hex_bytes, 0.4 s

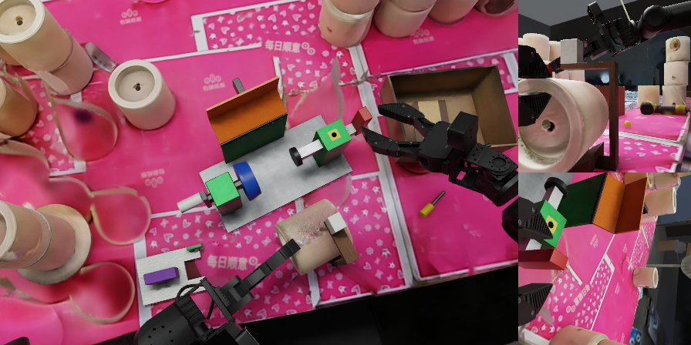R 239 832 321, -70 46 54, 62 1 79, 56. L 67 888 65, 78 0 63, -1 100 0, 17. Camera 1021, 0 97 25, 100 0 0

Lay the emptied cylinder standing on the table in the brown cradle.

8008008008008008007E083D7FF92180C8067FEFFF
